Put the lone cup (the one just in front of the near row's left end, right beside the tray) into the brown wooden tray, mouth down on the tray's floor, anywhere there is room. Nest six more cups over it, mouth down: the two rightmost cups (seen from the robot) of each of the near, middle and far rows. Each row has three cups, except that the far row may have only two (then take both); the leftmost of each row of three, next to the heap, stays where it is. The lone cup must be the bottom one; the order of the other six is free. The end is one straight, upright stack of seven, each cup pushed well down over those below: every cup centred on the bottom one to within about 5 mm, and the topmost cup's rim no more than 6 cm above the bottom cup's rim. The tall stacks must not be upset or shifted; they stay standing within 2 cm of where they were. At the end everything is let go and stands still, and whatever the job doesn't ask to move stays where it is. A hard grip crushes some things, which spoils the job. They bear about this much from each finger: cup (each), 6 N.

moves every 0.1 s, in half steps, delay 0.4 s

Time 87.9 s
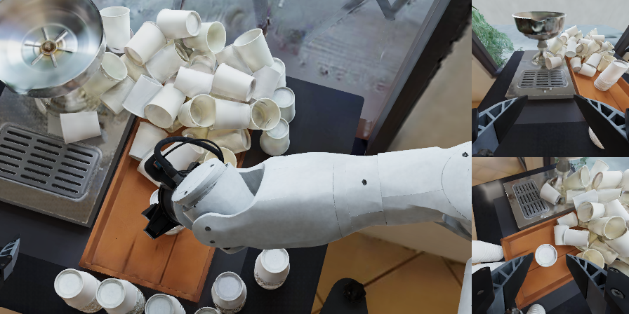C570 R475725318463587532566501575055e572644291 L403729304528559576594498467080e436719202

hold
hold
hold
hold
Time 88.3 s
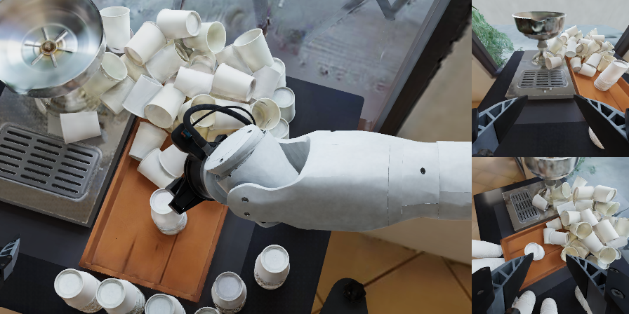C570 R482714322462587533567500574055e580638288 L403729304528559576594498467080e436719202

hold
hold
hold
hold
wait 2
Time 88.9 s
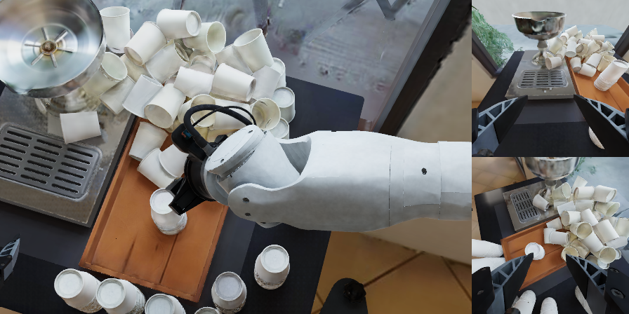C570 R482714322462587533567501575055e580638288 L403729304528559576594498467080e436719202

hold
hold
hold
hold
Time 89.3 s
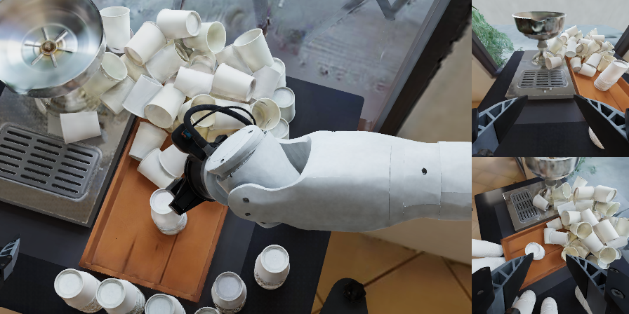C570 R482714322462587533567501575055e580638288 L403729304528559576594498467080e436719202

hold
hold
hold
